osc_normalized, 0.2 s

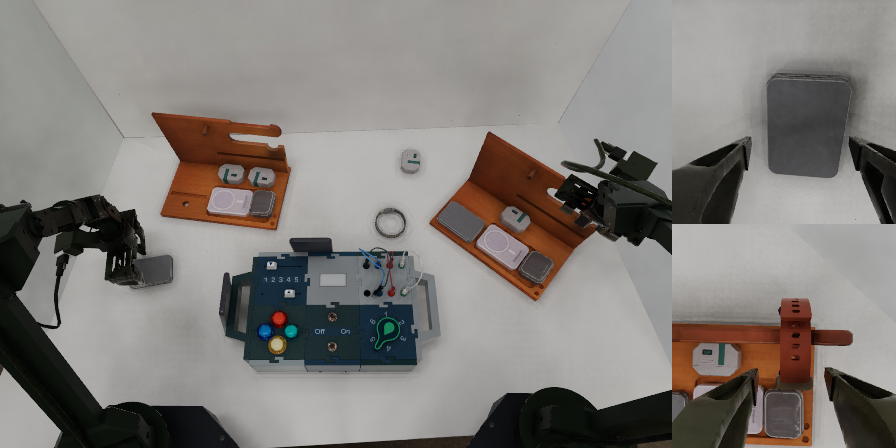R 358 -464 154, 31 -28 -91, -68 -74 0, 47. L 342 406 40, -8 -2 -100, 98 17 -8, 67. Camera -3 -1 871, 46 0 -89, -3 -100 -2

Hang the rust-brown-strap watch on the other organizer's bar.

[-0.004, 0.001, -0.008, 0.000, 0.000, 0.000, 0.73, 0.000, 0.000, 0.000, 0.000, 0.000, 0.000, -1.00]
